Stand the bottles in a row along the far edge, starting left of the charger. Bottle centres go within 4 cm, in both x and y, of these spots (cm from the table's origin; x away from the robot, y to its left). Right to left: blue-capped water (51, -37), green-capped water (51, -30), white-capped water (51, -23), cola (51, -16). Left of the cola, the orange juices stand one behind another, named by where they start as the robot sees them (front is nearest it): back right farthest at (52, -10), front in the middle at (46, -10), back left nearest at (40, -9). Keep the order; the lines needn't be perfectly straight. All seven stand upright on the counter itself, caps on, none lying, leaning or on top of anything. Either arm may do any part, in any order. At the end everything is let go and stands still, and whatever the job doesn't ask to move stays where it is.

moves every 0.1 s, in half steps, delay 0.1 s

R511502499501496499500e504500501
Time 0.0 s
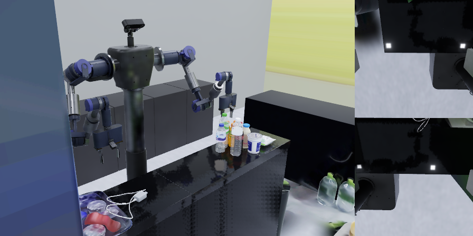C521 R403700619501600500426500433090e360685655 L581701776500600502425501434090e550686823

R547506504504484493500e521498503 L498502496
R593510507505468483500e540496506 L498500496
R636510516507454474500e556494509
R672506529509444465500e571488510
R704498547510438458500e584482513
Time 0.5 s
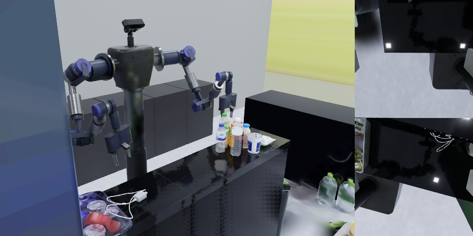C521 R426702620515599506449513415090e368684656 L581701776500600502425501434090e550686823

R727482567510434453500e593476515
R739464589507432447500e599470518
R741446608506436444500e598464522
R734430624506442442500e598458525
R719416632505448443500e594454527
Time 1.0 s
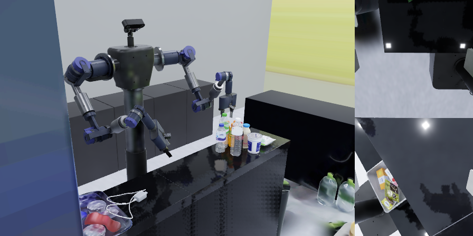C521 R488694642549581533519527405090e392677661 L581701776500600502425501434090e550686823

R698410635504454445500e588450527
R674408629502462449500e578450529
R646412621503472457500e568452528
R618422605503480463500e557456526
R592438586501484472500e545464521
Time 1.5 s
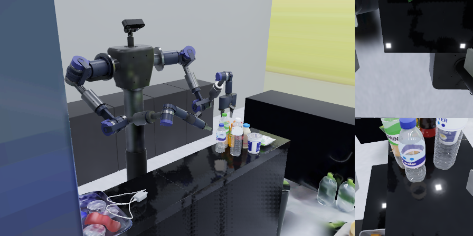C521 R535671674566551555560508420090e412665668 L582701776500600502425501434090e550686823

R565454563500490479500e534470516
R536472537499494489500e519484512
R513490519e509492505
R502496507
R500500506
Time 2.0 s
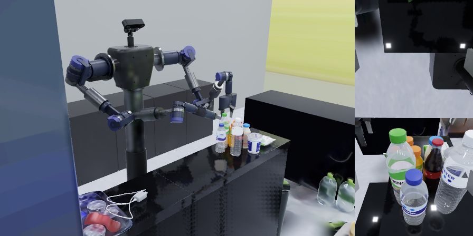C521 R547663685568542560566500425090e419659671 L582701776500600502425501434090e550686823

R500500506
R500500506
R502500504
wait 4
R506508505500502500484
R512514511500504500484
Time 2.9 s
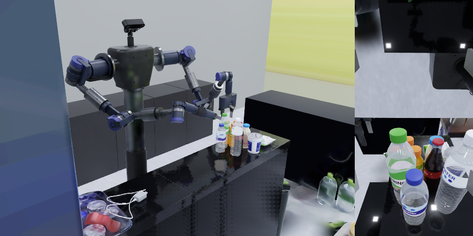C521 R548663685568542559566500425084e419659671 L582701776500600502425501434090e550686823

R514516515500502500495
R515518513500502500500
R515516513500504500500
R516516515
R516516515500504500500
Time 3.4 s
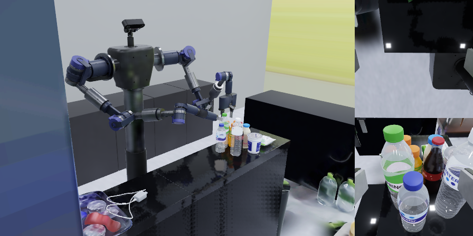C521 R552667689570542558563500423075e419660674 L582701776500600502425501434090e550686823

R515516513
R515516513500504500500
R515518513
R514518515500504500500
R513516512
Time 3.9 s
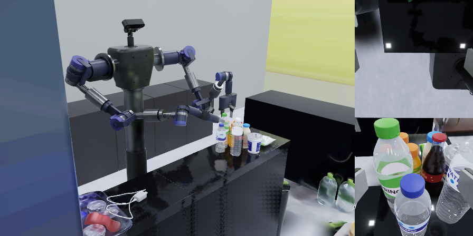C521 R556672693573542554560500420075e420661678 L582701776500600502425501434090e550686823

R512520511e499502499
R510522509501502501500
R509524505
R506526505
R506524505
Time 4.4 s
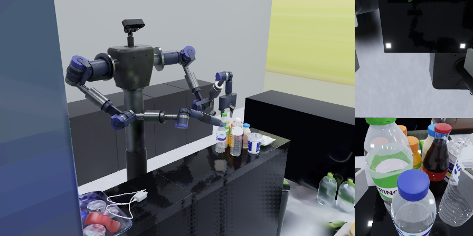C521 R559678695573543554559500420075e420661679 L582701776500600502425501434090e550686823

R506524505
R504524504
R506524505
R506524505
R504524504
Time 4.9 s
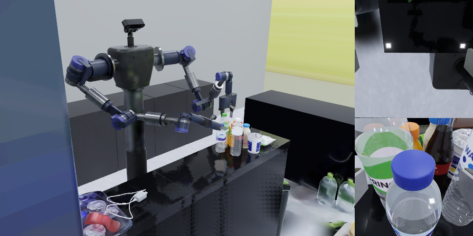C521 R560686696573543554559500420075e420661680 L582701776500600502425501434090e550686823

R504522504
R506520502
R503510503500500500460
R501502501500500500460e497502492
R500500500500500500460e497502492
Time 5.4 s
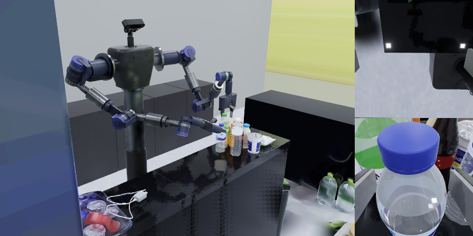C521 R561690697573543554559500420059e421661680 L582701776500600502425501434090e550686823

R500498497500500500460
R500500500500500500460
hold
R501488499
R500476497
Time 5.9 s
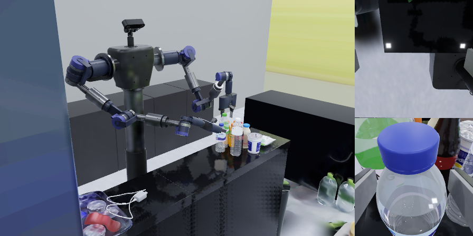C521 R561690697573543554560500420058e420661680 L582701776500600502425501434090e550686823

R501472496
R501474493
R502474489
R504476490
R504474490
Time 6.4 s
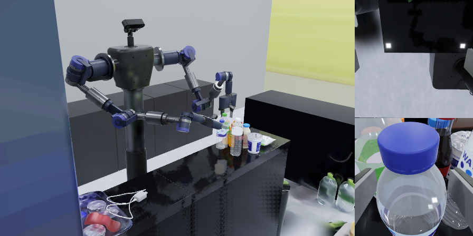C521 R562683696573543554560500420058e421659678 L582701776500600502425501434090e550686823

R502474489
R501486493
R501496499
hold
hold
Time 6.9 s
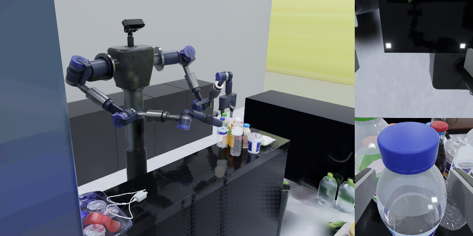C521 R562679694572543554560500420058e421659677 L582701776500600502425501434090e550686823

R500498494501502499490e496506502
R498492472501510499490e489516504
R493484438503520497490e478526507
R485480402504530496490e469536510
R473484364503540497490e461544511
R452490324504550498490e454548513
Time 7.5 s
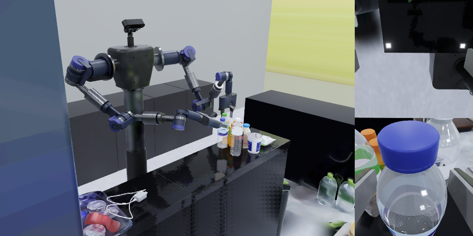C521 R559675673584540537540501408058e415666679 L582701776500600502425501434090e550686823

R424498287504558498490e447550515
R389508260503564500490e443552516
R351516249503570503490e439550518
R319524252502572504490e439546518
R296526272499570504490e440542516
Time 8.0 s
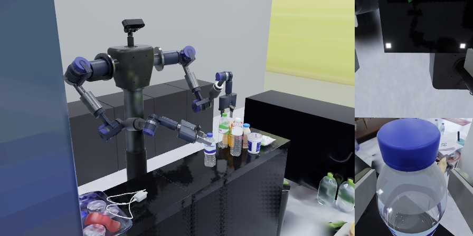C521 R525676608590540481478504403058e401678683 L582701776500600502425501434090e550686823

R291524305498564506490e444536515
R305520346498554506490e454528513
R344512392496540504490e465520509
R407506442497522503490e479510506
R468502482499508501490e493504502
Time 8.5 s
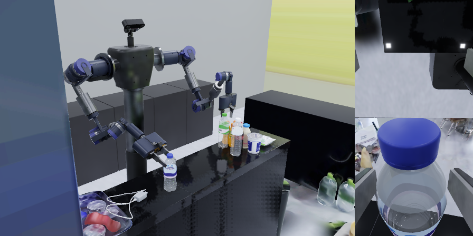C521 R482680572571543445439499421058e390685686 L582701776500600502425501434090e550686823

R497498497
hold
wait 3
R501510496
R501520490
R502524489
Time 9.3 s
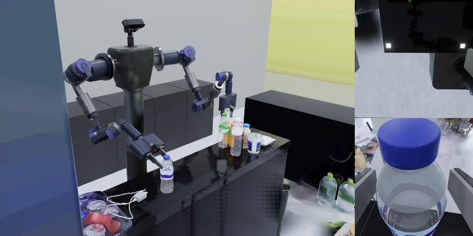C521 R480682570570543443437499422058e389685686 L582701776500600502425501434090e550686823

R502522489
R502522491
R501522496
R500520497
R499518499
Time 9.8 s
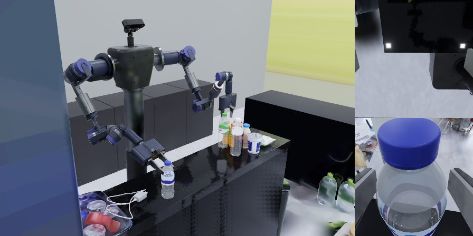C521 R481688569570543444438499422058e387686685 L582701776500600502425501434090e550686823

R500510500500500500517
R500502500500500500517
R500498500500500500509e493502493
hold
hold
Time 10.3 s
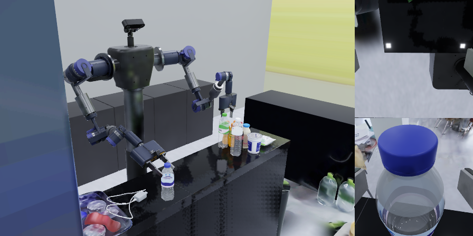C521 R480689568570543443437500422075e386687685 L582701776500600502425501434090e550686823

hold
R499490501
R495480503
R495474503
R496474504
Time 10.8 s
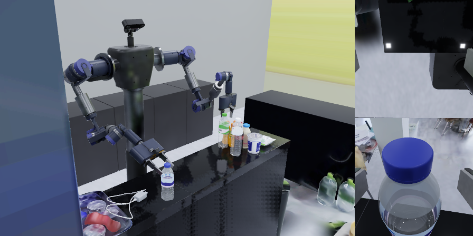C521 R480686568570542443437499422075e386686685 L582701776500600502425501434090e550686823

R495474503
R495474503
R496474504
R496474504
R495474503
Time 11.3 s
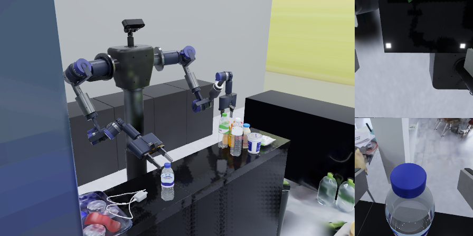C521 R478679569570542443437499422075e388686684 L582701776500600502425501434090e550686823

R495474503
R496474504
R496474504
R496486502
R499496501
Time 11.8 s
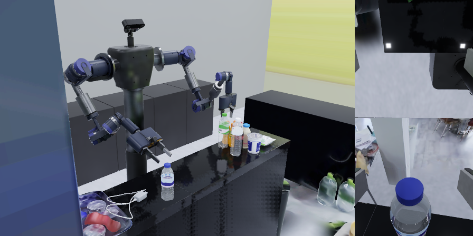C521 R477672570570542443437499422075e390685683 L582701776500600502425501434090e550686823

hold
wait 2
R522496514501496499500e504498498
R586484560502484494500e518492500
R659466622504468493500e537482506
R711452684505454491500e554472508
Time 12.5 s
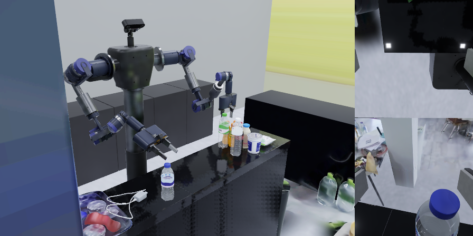C521 R490670580576541450444502417075e392683683 L582701776500600502425501434090e550686823

R732440739505446491500e563466510
R631464651503468497500e537478506
R621466671500466500500e540476506
R667460773500446500500e557462511
R602470686500464500500e537474509
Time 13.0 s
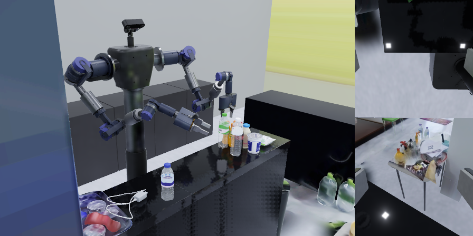C521 R538659634591539487483507402075e405676685 L582701776500600502425501434090e550686823

R575484675496470504500e536472508
R592496752492456509500e549460511
R574504763491454510500e550456512
R544518704489466512500e542462507
R523520643491476510500e530470505
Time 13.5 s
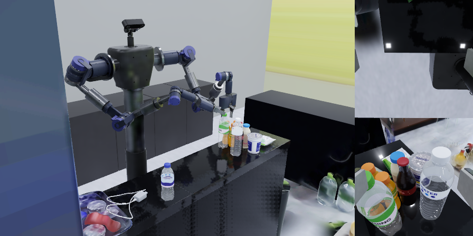C521 R561657695587546519520503402075e417667689 L582701776500600502425501434090e550686823

R509514580495486506500e517482505
R503506527e506494502
hold
hold
hold
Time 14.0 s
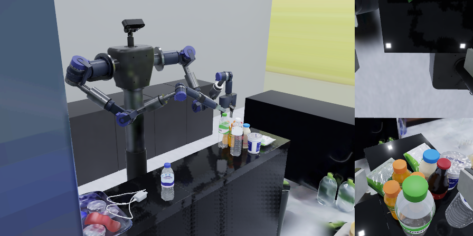C521 R563660710583550525528500404075e421663689 L582701776500600502425501434090e550686823

hold
R501510499
R504520498
R507524498
R506526500e496502480
R504526501e494502476
R506526500
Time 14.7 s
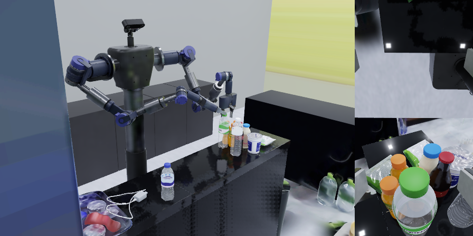C521 R564665710583550525529500404075e420664688 L582701776500600502425501434090e550686823

R507524501
R506524502
R506524502
R506524502e498500485
R504524501e497500482
